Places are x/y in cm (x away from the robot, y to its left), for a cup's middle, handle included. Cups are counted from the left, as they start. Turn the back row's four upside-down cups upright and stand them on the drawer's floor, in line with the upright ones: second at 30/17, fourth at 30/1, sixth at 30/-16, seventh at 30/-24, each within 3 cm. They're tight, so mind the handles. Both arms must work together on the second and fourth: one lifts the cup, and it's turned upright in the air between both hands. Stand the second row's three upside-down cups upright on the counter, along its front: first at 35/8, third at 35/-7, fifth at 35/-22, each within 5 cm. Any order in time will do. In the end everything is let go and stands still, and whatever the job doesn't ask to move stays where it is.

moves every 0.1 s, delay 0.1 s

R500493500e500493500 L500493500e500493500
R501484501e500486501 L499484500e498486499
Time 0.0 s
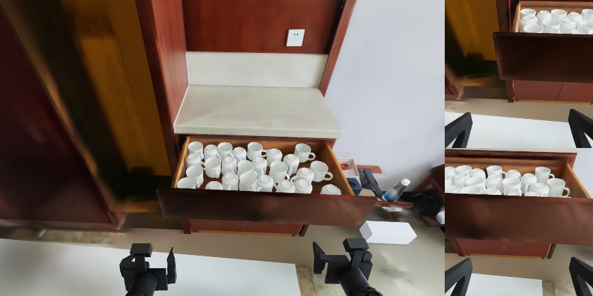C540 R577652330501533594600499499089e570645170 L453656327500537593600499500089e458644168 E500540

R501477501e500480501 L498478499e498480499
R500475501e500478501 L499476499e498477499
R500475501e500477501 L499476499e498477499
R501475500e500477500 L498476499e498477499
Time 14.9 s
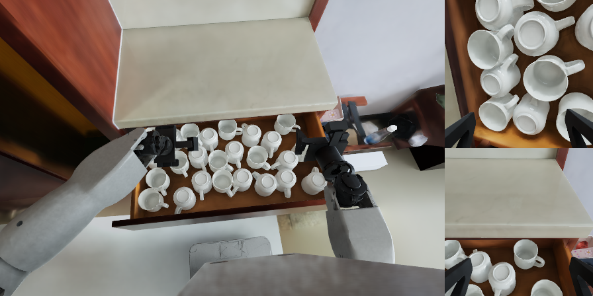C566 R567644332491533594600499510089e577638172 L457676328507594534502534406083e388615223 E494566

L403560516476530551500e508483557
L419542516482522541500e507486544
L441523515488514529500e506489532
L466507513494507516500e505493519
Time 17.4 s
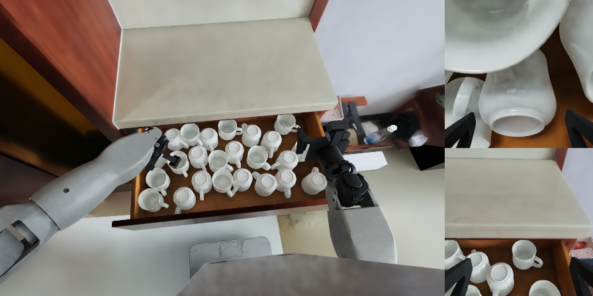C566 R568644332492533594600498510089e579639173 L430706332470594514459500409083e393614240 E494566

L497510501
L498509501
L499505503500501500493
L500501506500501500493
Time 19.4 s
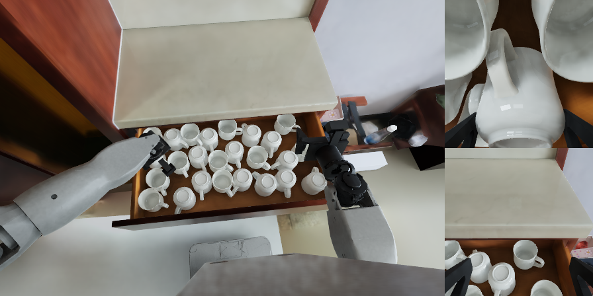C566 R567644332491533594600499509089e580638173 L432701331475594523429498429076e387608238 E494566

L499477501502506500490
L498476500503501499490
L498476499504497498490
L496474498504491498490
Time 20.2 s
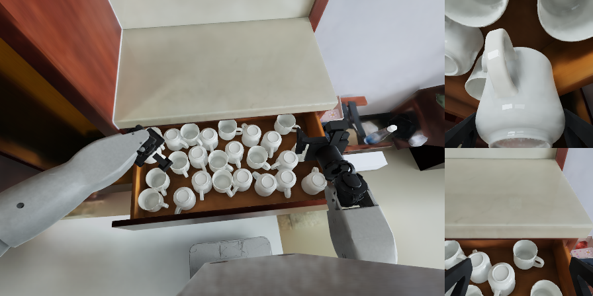C566 R568644332491533594600499509089e581638173 L431683330474592528440508420076e380602233 E494566

R477503493501489506494 L514477491500485483490
R462503488503480510481 L518472491498488475490
R453503486504475512485 L520472491496490471490
R447503484505471514474 L523474488494492468490
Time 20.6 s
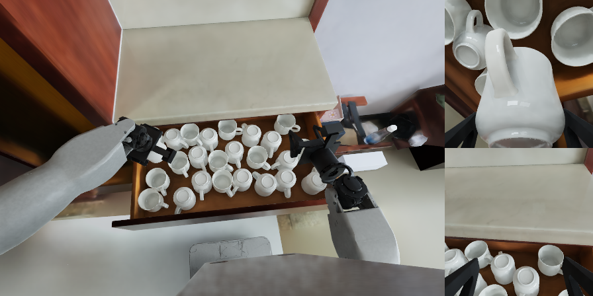C566 R556643329469527591595510529071e585637172 L438674327496597523461520410076e378601228 E494566

R445502484505470515483 L524477487494493468490
R443501484506470515474 L525480485493494467490
R443499485506470515485 L525480486493494467490
R443500485506469516492 L525480487493494467490
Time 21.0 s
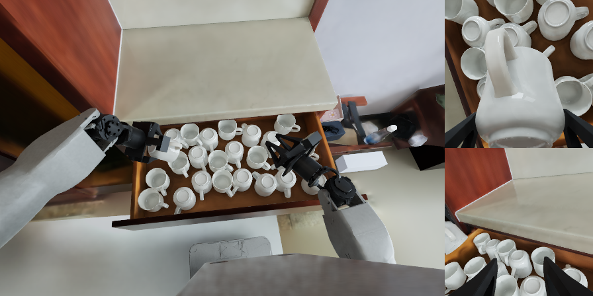C566 R535644322434512574574524562042e594637175 L448664323535592517480525405076e375598222 E494566

R444500486506469516500 L526479488493494467490e503510479
R445500488506470515500 L528478488493495467490e506514479
R447498490506472515500 L532477487493495465490
R467498497505483509500 L523488490496497478490
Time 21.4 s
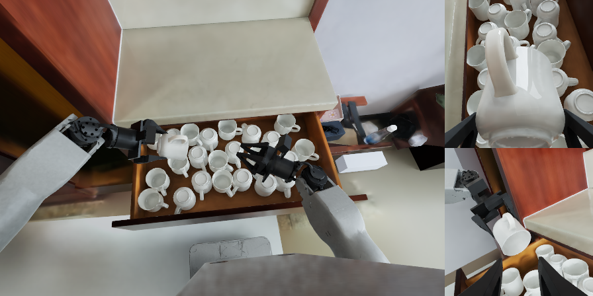C566 R509644312407486533527531591033e597642192 L459653319575565514501520402076e375600214 E494566

R471498498504485509500 L518490491496498482490
R464497491504480512500 L517483495496497479490
R463501492503482509500 L516479498497497480490
R474496500503489507500 L512489496498498487490
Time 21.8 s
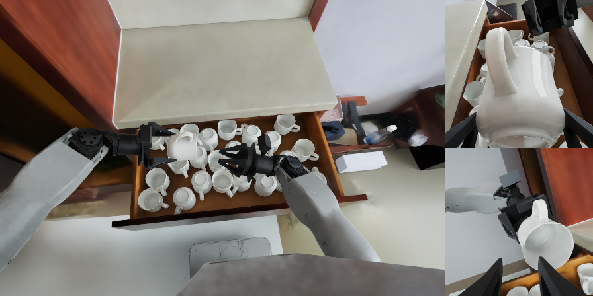C566 R495645308404472506498529596033e593645206 L467648316590542514510512401076e377604209 E494566

R490494502503495504500 L507494497499499493490
R497500502 L502496500501499496490
L500496502
L500496502
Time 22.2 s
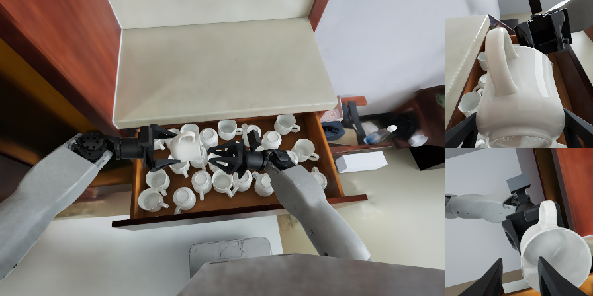C566 R491642308406467498489526596033e588647212 L469647315593534515512510401076e379606208 E494566

L500496502
L500496502
L500497501
L501498500
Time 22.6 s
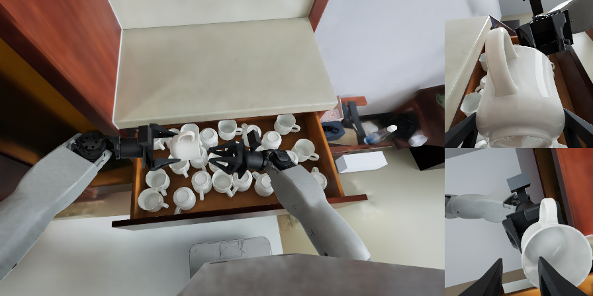C566 R491642308406467498489526596033e588647212 L469646315593534515512510401076e379606208 E494566

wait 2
R492503501
R484505502500500498500
R477502502
R473497501500499499500
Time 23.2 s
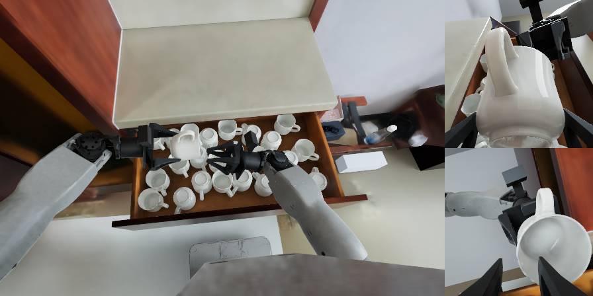C566 R488645309405468499490527596033e587647213 L469646315593533515512510401076e379606208 E494566

R478494502
R483494502
R489496501
R492498500
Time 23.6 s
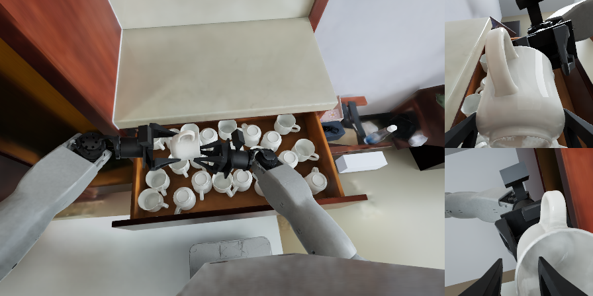C566 R480642308405468498489526596033e582647214 L469646315593533515512510401075e379606208 E494566

R496499501500500500467
R497500501500500500467
R498500500500500500480
R499500500500500500491
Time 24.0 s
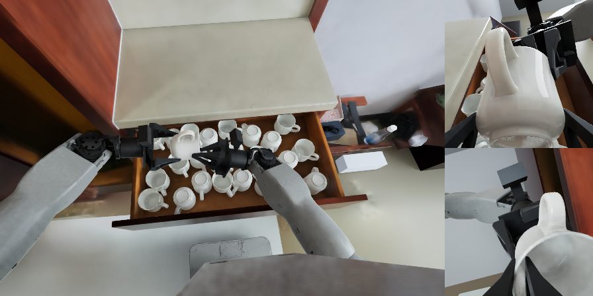C566 R479642309405468499490526596009e582648215 L469646315593533515513511401075e379606208 E494566

R499500500500499500491
R499500500500499500491
L500501500499500500515
L500501500499500500515
L500501500499500500514
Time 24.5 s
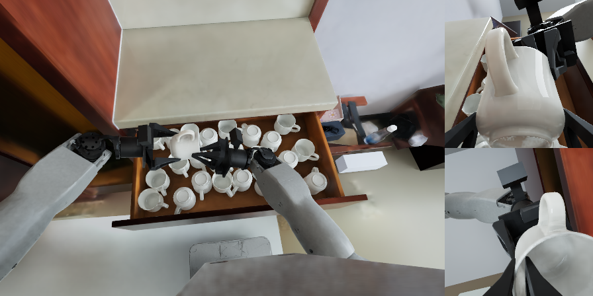C566 R479643309405469498490527596009e581648215 L469645315593533516513510401081e379606208 E494566

R500497500 L499503500
R500495500 L499503500
R500496500 L499503500
R500498500 L499503500
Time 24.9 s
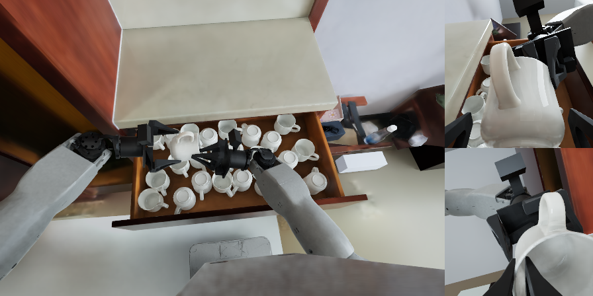C566 R478644309405470498490527596009e581648215 L469645315593532516513510401089e379606208 E494566

R508498501 L489501498500501501500
R516498502 L480499497
R519498512503498492491 L466498497500500502500
R521500522505497484491 L454499496500500503500
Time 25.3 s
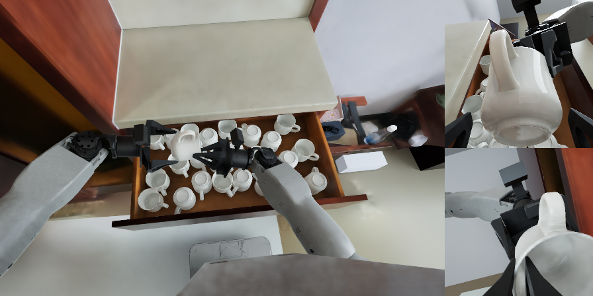C566 R480642309405469497488526596009e583647216 L466644315593533514511511401089e377604207 E494566

R511498533509495478491 L468501496
R504493532509496483491 L487503498
R497494533508496482491 L500502499
R495496525506496484491 L504502497
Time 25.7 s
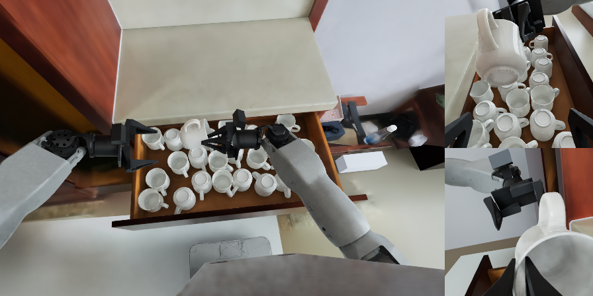C566 R485642318401491491489521597009e591646228 L454643315592536515511511401089e373598206 E494566

R495499526506496482491 L497509502501504512500
R497496527507496484491 L496509502501504512500
R497496531508496483491 L493508508503507518500
R497494530508496484491 L494502508503504511500
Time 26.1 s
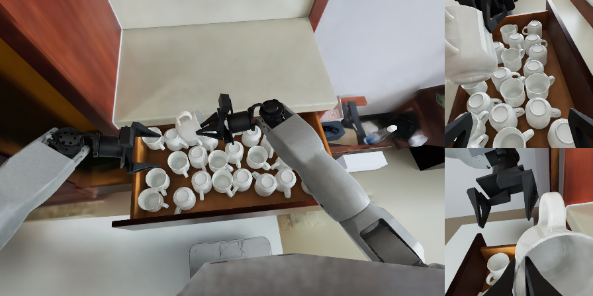C566 R481641327403517483485516598009e592641246 L455648314588547510504512401089e373598208 E494566

R496495531507496483491 L504509511503506517500
R496495529507496483491 L508507509502504512500
R495495531508497483491 L514512512503507519500
R496493531508497484491 L514506511503505513500
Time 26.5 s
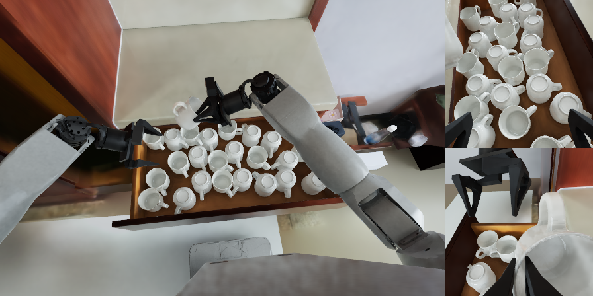C566 R478640335410537479482511598009e593636261 L454652316577563505495514401089e374598213 E494566

R496494533508497483491 L517510514504506517500
R496493533508497483491 L515506512503505513500
R494492533508497483491 L518511514503507518500
R492491532508497484491 L517505513503505512500
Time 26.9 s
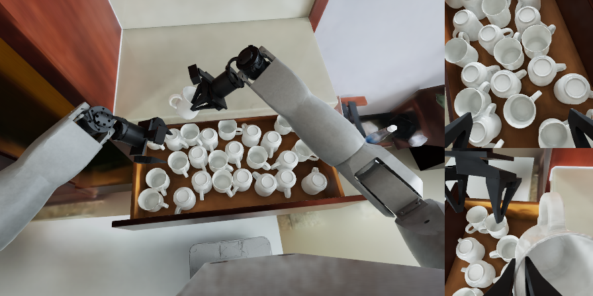C566 R476639346424561478476506597009e589625279 L459658320559581501483514403089e378603223 E494566

R492493534508496484491 L520512517504506517500
R494494533508497484491 L515508513502504513500
R493495544511495477491 L519514516503506518500
R495495533508497484492 L516507515503504512500e520512525
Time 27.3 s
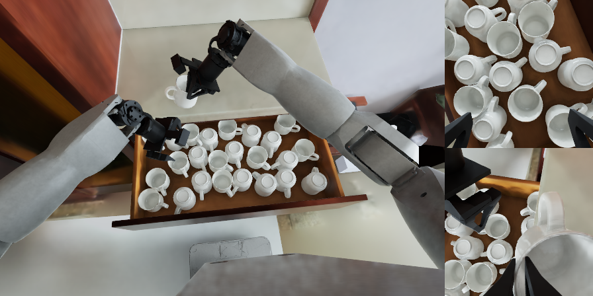C566 R473639355442578479470503595009e583613294 L465663323539592500472512405089e384607233 E494566

R493507539509496480492e469462533 L521518519503507519500
R492520545511494477492 L529528521503509525500
R493531534509496483492 L528543523504510528500
R494532519505500493492 L535544525505509522500e548515546
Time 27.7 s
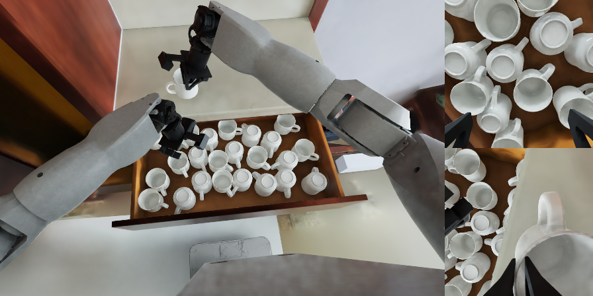C566 R471644368465593485463501593009e572602304 L470673328510599500460504408089e394611245 E494566

R497525503 L523541517503506513500
R506523501 L510536508501502504500
R507514504 L498526503
R505505506 L493523499
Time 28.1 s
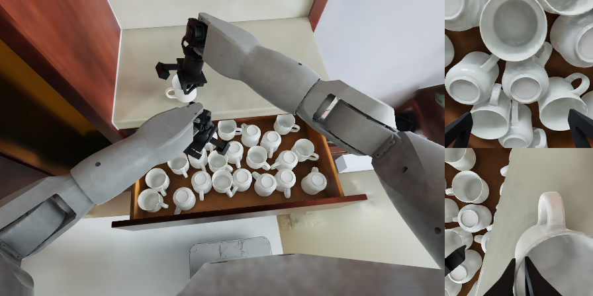C566 R469653368468594486463501593009e567602304 L480687334496600504453502412089e407616256 E494566

R504501507502501499520 L498517498
R504501507502501499520 L499513498
R503500505501501499517 L501508499
R503502502 L501504499
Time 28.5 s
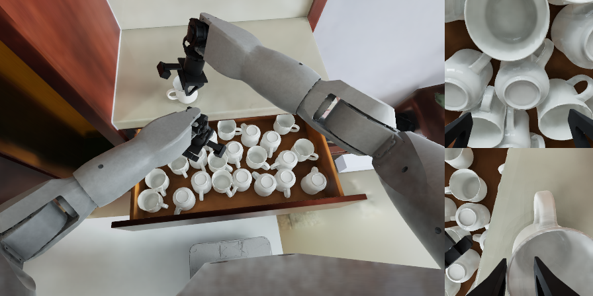C566 R469653369468594487463501593025e567602304 L477693334495600503454501411089e407617254 E494566

R503488501 L501502499
R503472502500501500500
R503463503 L500502499
R502461504e510481512 L500502500
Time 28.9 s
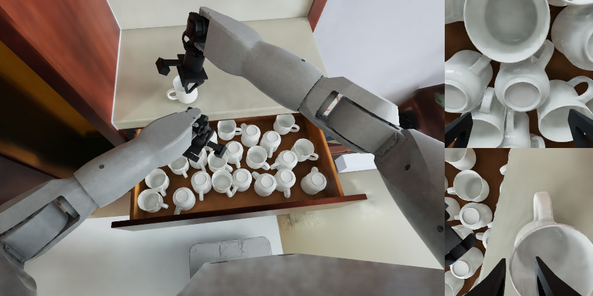C566 R469649369469594486463501593027e568600305 L478693334495600503454500411089e408618254 E494566

R502479502e507486509
R502493501
R501502500
R502506498
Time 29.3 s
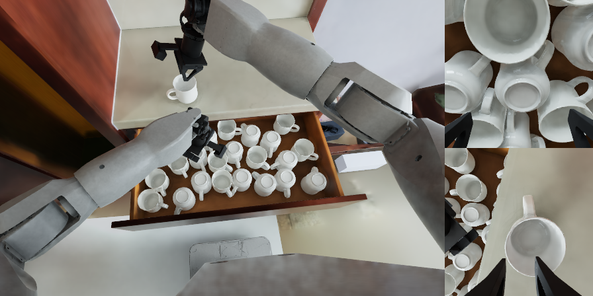C566 R469637372467594489464498593027e570595308 L478693334495600503454501411089e408618254 E494566

R502505498
R501503499
hold
hold
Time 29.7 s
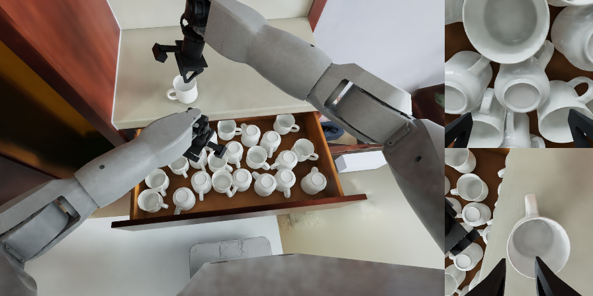C566 R470638371468594488464499593027e570595308 L478693334495600503454500411089e408618254 E494566

hold
L498507499501499503500
L496514498502497505500
L498522498501498503500
L500524498
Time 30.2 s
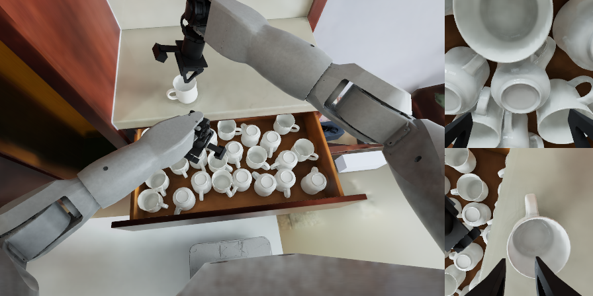C566 R470638371468594488464499593027e570595308 L477697334491599505455500411089e409619254 E494566

L499524499
L499523499
Re503494504 L499519500
Re504493504 L500517500
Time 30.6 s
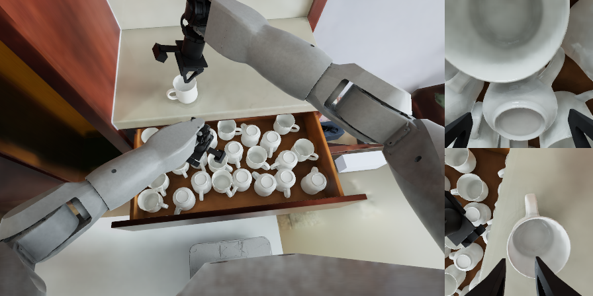C566 R470639371468594488464500593027e570595308 L476706334491599505455500410089e412621253 E494566

R501499502 L500513500
R500496503 L500511499
L500506499499500500460
R500502499 L500503499500500501460
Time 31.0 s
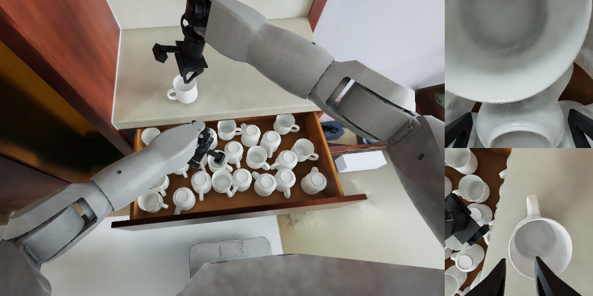C566 R470638371468594487464500593027e571594309 L476710334491599505455500410082e413622253 E494566

R500502499 L500500500500500500460
L501500500500500500460
L500500500500500500460
L500500500500500500460
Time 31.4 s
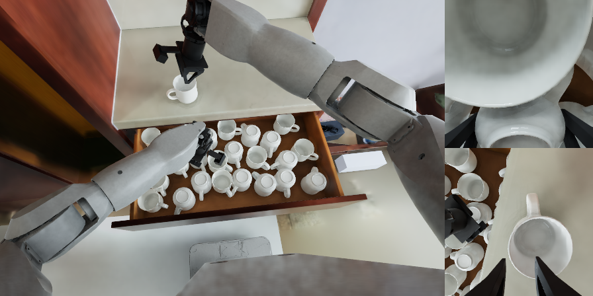C566 R470639371468594488464500593027e571594309 L476711334491599505455500411072e414622253 E494566

L499491502500499500490
L498483505500498500490
L499478505
L500475507502497500490
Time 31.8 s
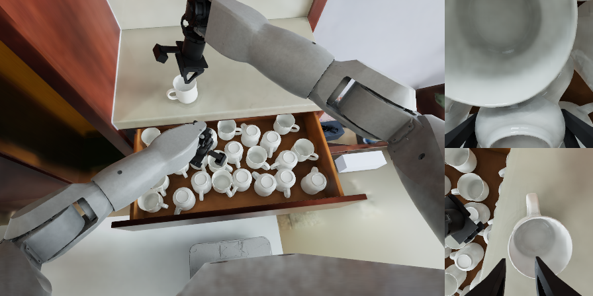C566 R470639371468594488464500593027e571594309 L477709333490599503455498411072e414622253 E494566

L499476506502497500490
L499479505
Re502495503 L499480504503500500490
Re503494503 L499480505504499501490
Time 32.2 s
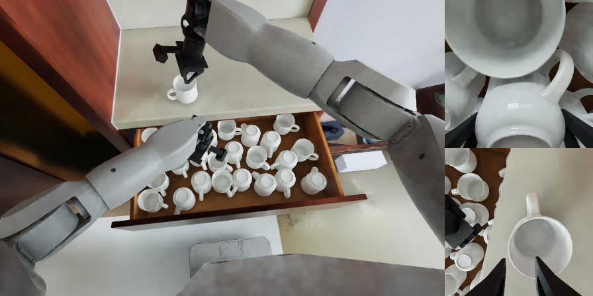C566 R470639371468594488464500593027e571593309 L477701333490599504458500409072e411620254 E494566

R501499502 L499480504504500501490
R500498502 L499481505504500500490
R507503493498500505500 L499479505505500500490
R515508486497501509500 L497478505506500500490
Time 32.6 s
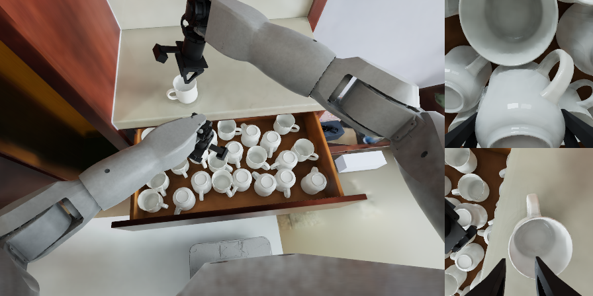C566 R470638371467594488464499593027e574593309 L478695334490599508458503410072e408618254 E494566

R530512478495502514500 L497475503506501500490
R530516482496502510500 L497482503504500500490
R534520478494502510500 L498481503503500500490
R522511484496502509500 L499486503
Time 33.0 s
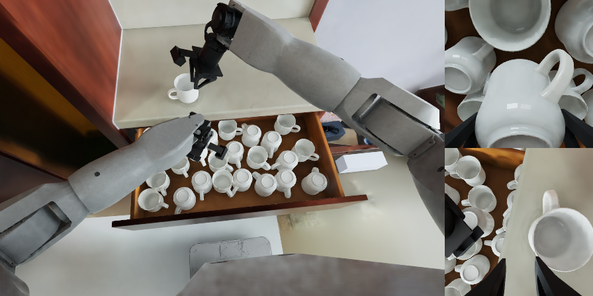C566 R479640365452587485467498594027e587601303 L477688333490599513457508410072e404616252 E494566

R523504478496501513500 L502475499501498494490
R525507480497502512500 L501481500501498494490
R532511474494502514500 L501474496500497491490
R533514476494503512500 L497485498500498495490
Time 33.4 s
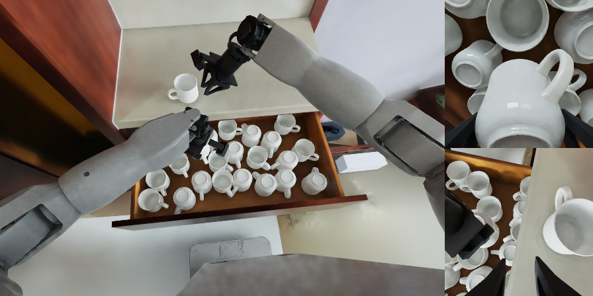C566 R487639359437576483470496595027e599609294 L479681332496599514459511410072e402615251 E494566

R534515474494503514505 L503480492495494485490
R530511475495502514505 L503487497496495488490
R531510474495502515500 L506482493493493482490
R530510476495502513500 L503490494495496489490
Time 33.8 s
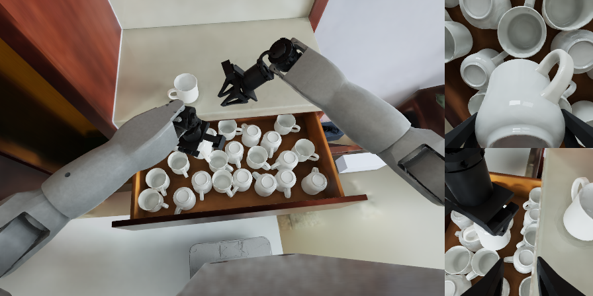C566 R499641351423561481474497597030e613615280 L480674331512599508468512406072e399615247 E494566

R532511474494502514500 L505485492493493482490
R530509477495503513500 L501491496496495489490
R532509475494503514500 L505486492493493482490
R530509475494502513500 L502492494495496489490
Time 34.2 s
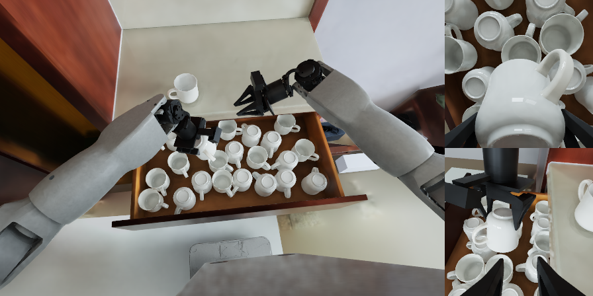C566 R511642344412544481478498598031e623619266 L482669328532595502478509403072e397616242 E494566

R531509474494502515500 L506486493492492481490
R528508476495502514500e515508463 L502492496495495488490
R532509473494502515500e515508460 L505487493492492482490
R527509475494502514500 L503494495495495489490
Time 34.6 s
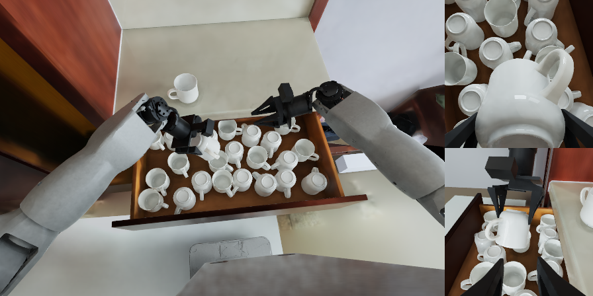C566 R524642336404524483482499598031e631621253 L484665326552586497488504401072e397618236 E494566

R528510472493502516500 L507486493492493481490e506513479
R525508475494503515500 L505491496495496488490e506511486
R529508474493504517500 L511484493492493480490
R526508475493503515500 L509492493495496487490
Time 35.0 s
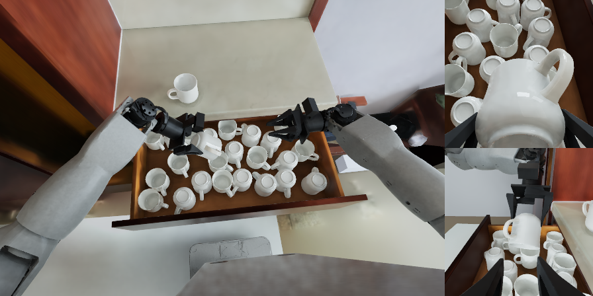C566 R535642327401501485485502599031e635623240 L485660325568573496497497400072e398622230 E494566

R511509467492504521500 L509485492492492480490
R497507461491504525500 L508482492490490476490
R491507468493503519500 L507484494492492481490
R462509475495501510500e472522480 L508490490492494482490
